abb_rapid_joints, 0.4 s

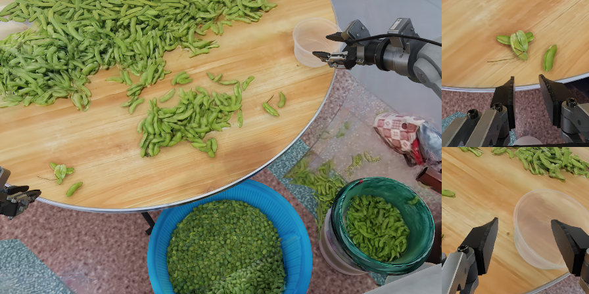R joints -31 23 2 90 43 -30 -26, 652 -362 118, 77 31 -56, 51 -82 25, 54. L joints 102 10 -58 -100 -72 36 27, 507 368 80, 44 -32 -84, -60 -80 -1, 24. Camera 111 80 830, 44 -15 -89, -31 -95 0
T_ROB_R: MoveAbsJ [-30.8,22.8,2.2,89.9,43.3,-30.2,-25.6], vmax, fine, tool0;
T_ROB_R: g_MoveTo 54.3;
T_ROB_L: MoveAbsJ [102.4,9.9,-58.2,-100.1,-72.4,35.9,27.1], vmax, fine, tool0;
T_ROB_L: g_MoveTo 23.8;

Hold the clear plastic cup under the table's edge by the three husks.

T_ROB_R: MoveAbsJ [-27.5,24.9,-0.7,87.3,40.1,-30.4,-27.6], vmax, fine, tool0;
T_ROB_R: g_MoveTo 49.5;
T_ROB_L: MoveAbsJ [103.2,14.9,-56.1,-97.3,-75.0,34.4,28.3], vmax, fine, tool0;
T_ROB_L: g_MoveTo 22.1;
